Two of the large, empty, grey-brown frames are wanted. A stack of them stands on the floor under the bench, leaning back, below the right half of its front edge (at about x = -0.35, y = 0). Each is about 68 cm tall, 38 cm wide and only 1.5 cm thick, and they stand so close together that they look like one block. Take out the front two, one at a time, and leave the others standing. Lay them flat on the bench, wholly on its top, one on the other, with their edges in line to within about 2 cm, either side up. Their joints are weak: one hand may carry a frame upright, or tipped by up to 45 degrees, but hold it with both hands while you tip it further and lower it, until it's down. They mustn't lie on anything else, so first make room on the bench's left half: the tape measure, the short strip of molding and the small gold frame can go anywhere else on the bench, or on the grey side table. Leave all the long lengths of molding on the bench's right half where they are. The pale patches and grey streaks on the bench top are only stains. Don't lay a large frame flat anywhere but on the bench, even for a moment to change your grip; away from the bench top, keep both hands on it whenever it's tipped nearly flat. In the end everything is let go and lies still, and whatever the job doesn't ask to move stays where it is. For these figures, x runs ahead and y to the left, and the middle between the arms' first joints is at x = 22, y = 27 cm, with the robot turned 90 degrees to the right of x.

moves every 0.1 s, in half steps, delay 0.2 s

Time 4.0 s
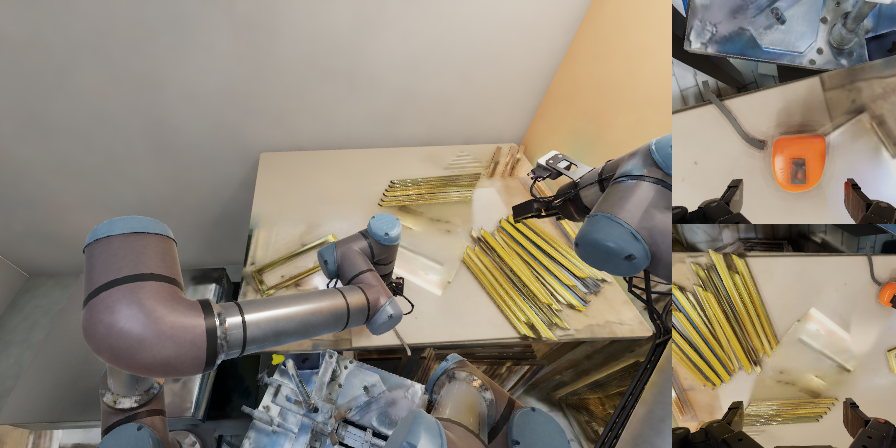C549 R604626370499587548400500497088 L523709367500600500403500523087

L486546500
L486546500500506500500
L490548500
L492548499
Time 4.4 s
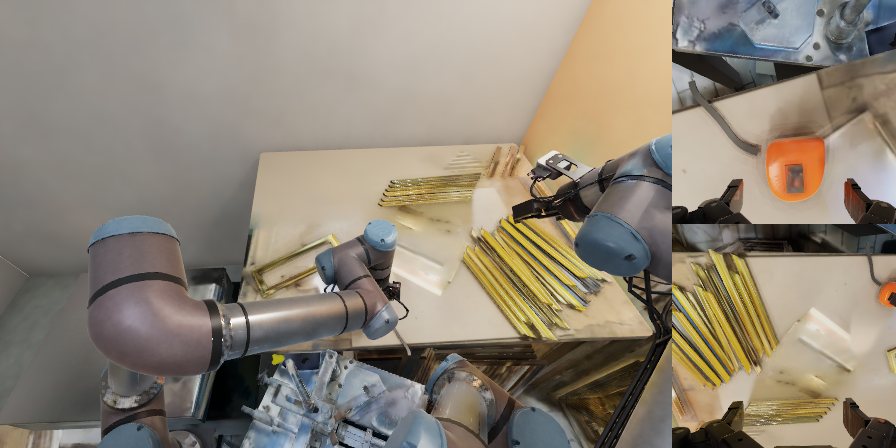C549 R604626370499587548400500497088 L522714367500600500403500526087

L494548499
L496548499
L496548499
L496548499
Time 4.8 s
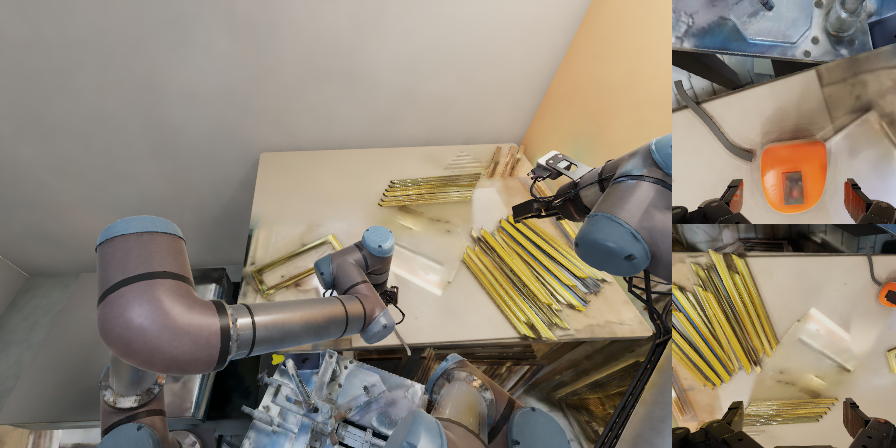C549 R604626370499587548400500497088 L521720367500600500404500527087

L496542499
L496538499
L496530499
L498524500
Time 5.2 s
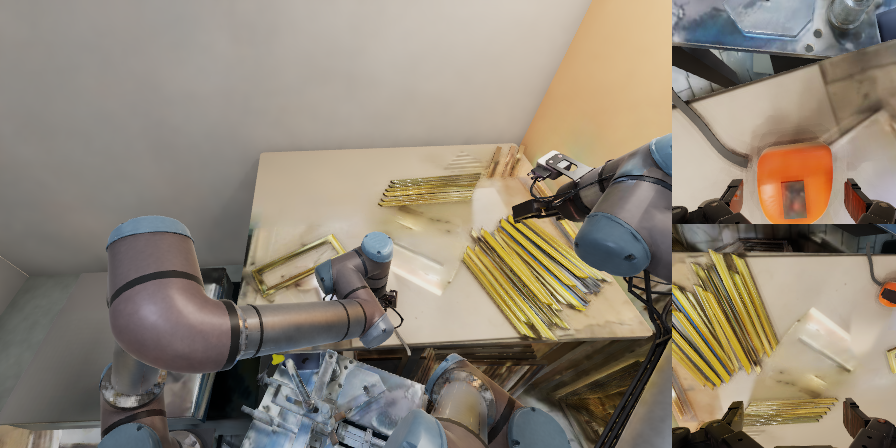C549 R604626370499587548400500497088 L521725367500600500404500527087

L498516500500500502460
L498512500500500502460
L498508500500500502460
L498504500
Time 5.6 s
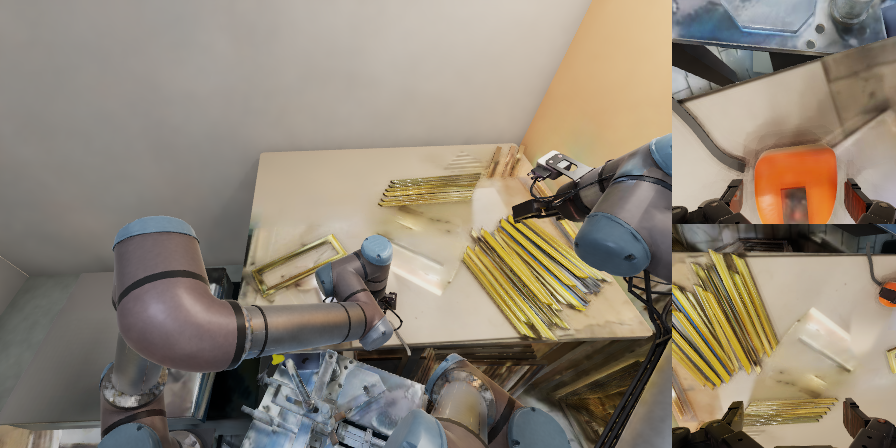C549 R604626370499587548400500497088 L521727367500600500404500527087

L498502502500500500460
L498502500500500500460
L498502500500500500460
L498502500500500500460
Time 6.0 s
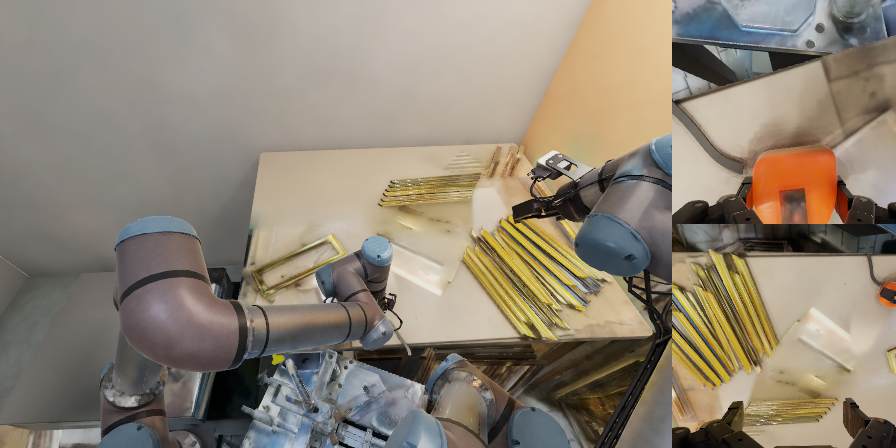C549 R604626370499587548400500497088 L521728367500600500404500527069

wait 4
L498496500
L498490500
L498480500
L498468500
L500458502
L502450502
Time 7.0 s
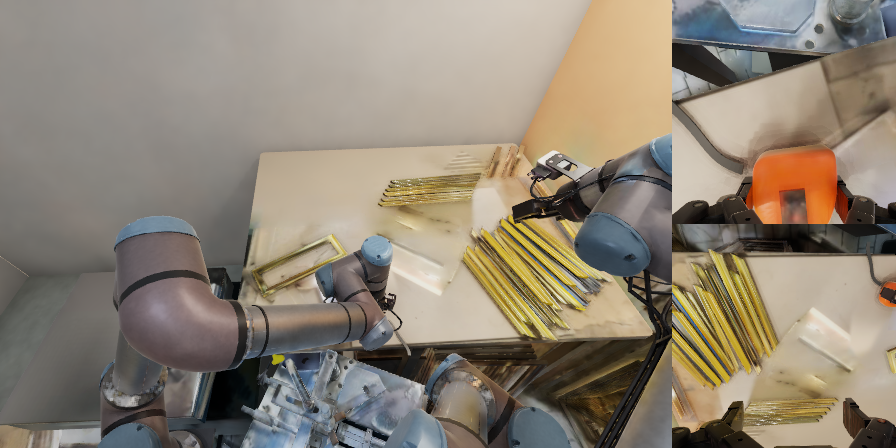C549 R604626370499587548400500497088 L520727367499600500404499527069

L502448502
L502448502
L502448502
L502448502
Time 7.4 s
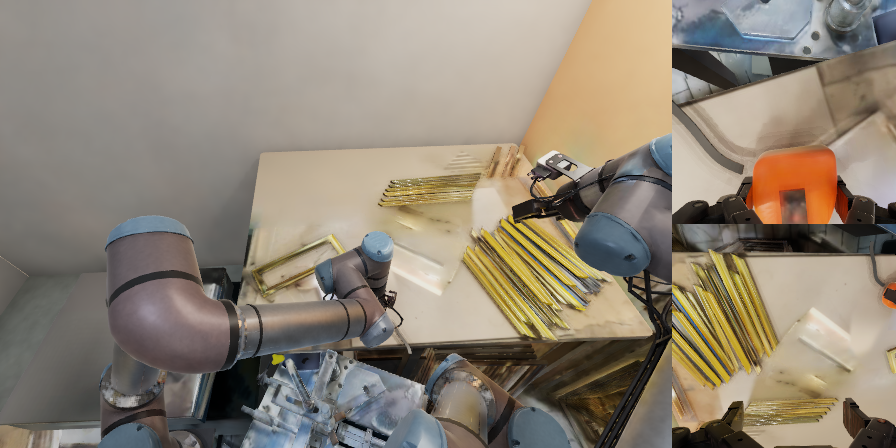C549 R604626370499587548400500497088 L520722367499600500404499527069

L502452502
L502458502
L502468502
L502478502
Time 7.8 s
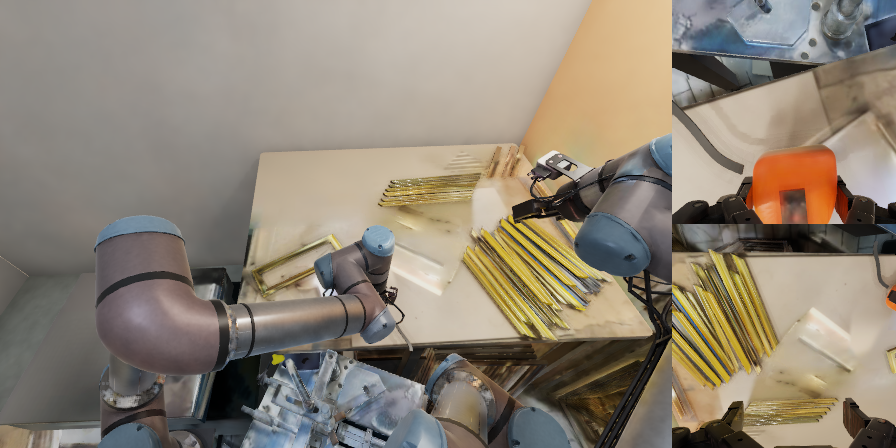C549 R604626370499587548400500497088 L520718367499600500404499527069

L500486502
L500490502
L500492500
L500494500
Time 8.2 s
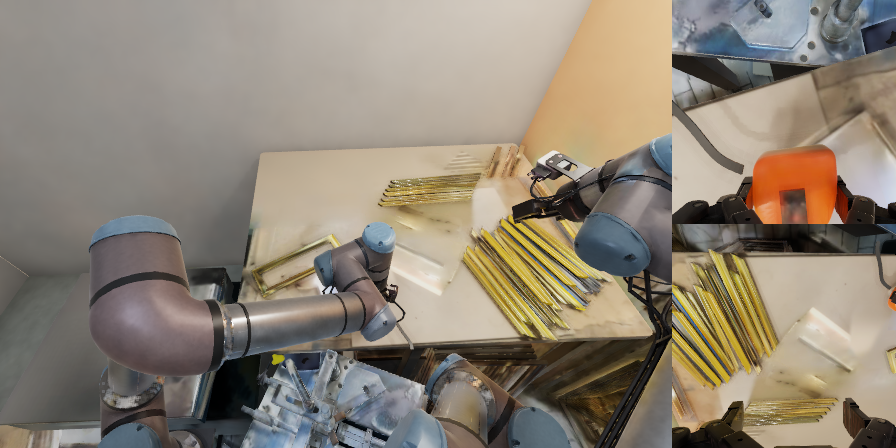C549 R604626370499587548400500497088 L520715367500600500404500527069

hold
hold
hold
hold
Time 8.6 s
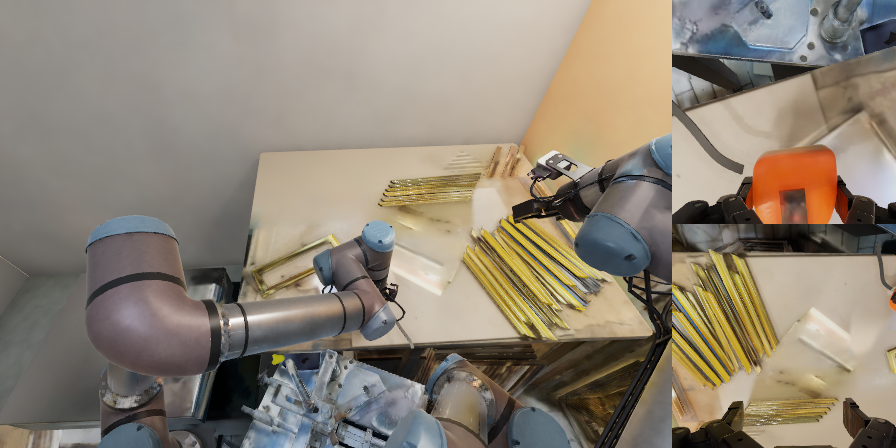C549 R604626370499587548400500497088 L520714367500600500404500527069

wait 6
L495504505
L481504517
L458504538500504500490
L427506564500508500490
L393506589500512500490
L359504610500516500490
L327504625500520500490
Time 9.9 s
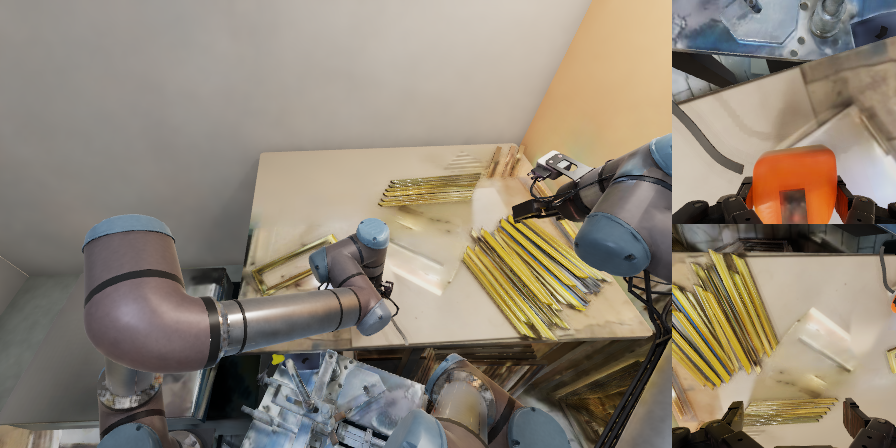C549 R604626370499587548400500497088 L515715372500600500404500529069

L295506632500522500490
L266506635500524500490
L314504602500520500490
L294506597500520500490
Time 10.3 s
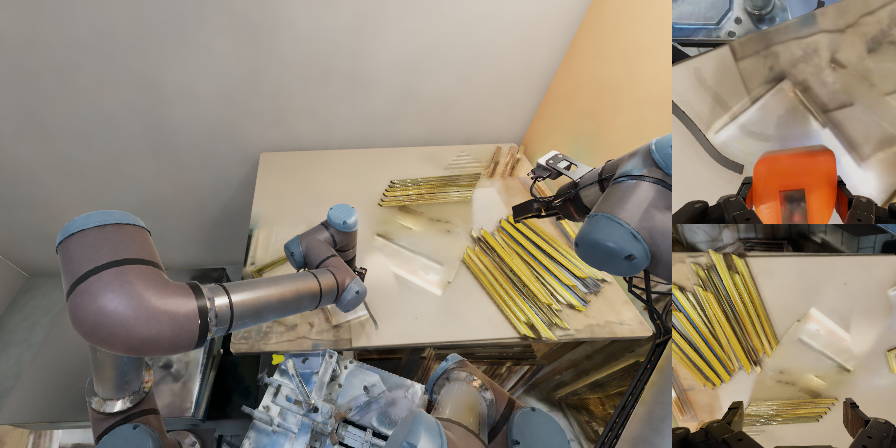C549 R604626370499587548400500497088 L497716385500600500407500536069

L275506590500522498490
L239508587500526498490
L289506566500520498490
L271506555500522500490
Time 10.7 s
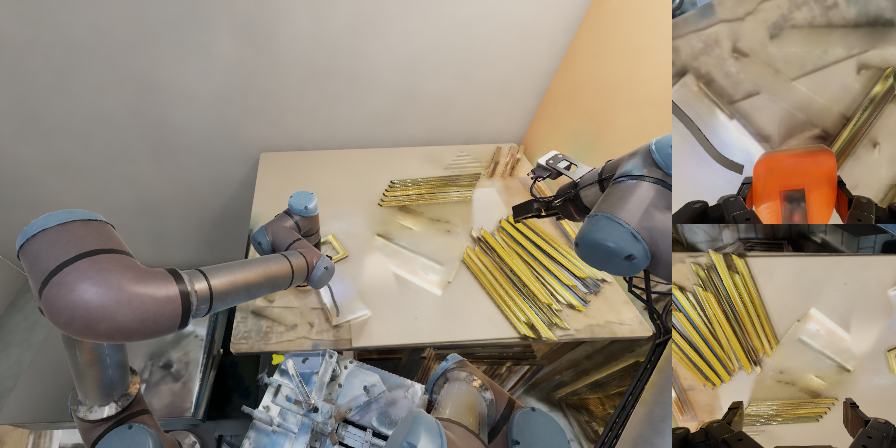C549 R604626370499587548400500497088 L468717400500600500411500545069

L259506541500524500490
L232508531500526500490
L284506521502522500490
L278506508502522500490
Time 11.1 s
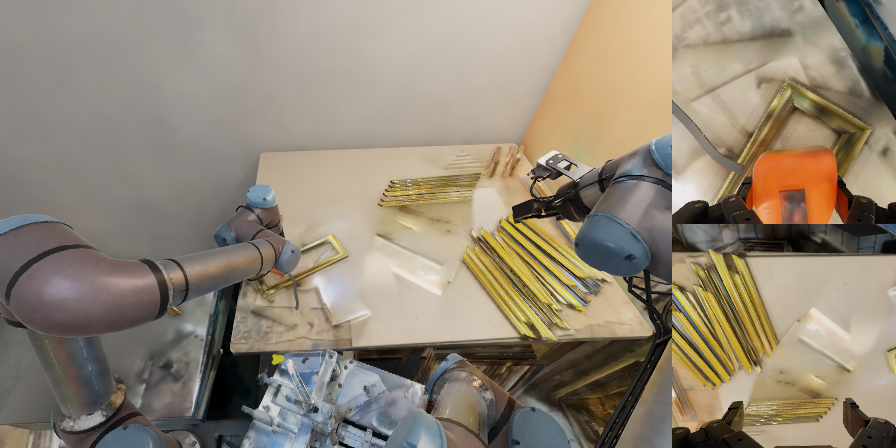C549 R604626370499587548400500497088 L443718406500600499415500552069

L278506494502522500490
L266508482500522500490
L264508471500524500490
L277508461500522500490
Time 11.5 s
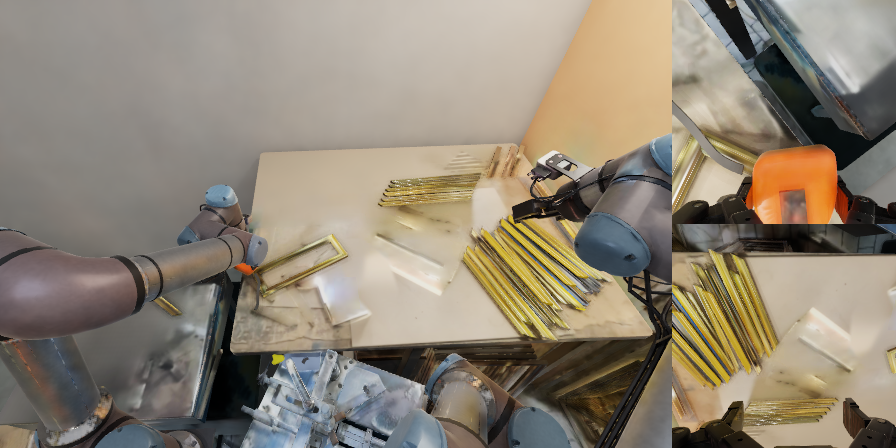C549 R604626370499587548400500497088 L412720407500600500421500561069

L300506457500520500490
L329506457500518500490
L364504461500514500490
L402502468500510500490
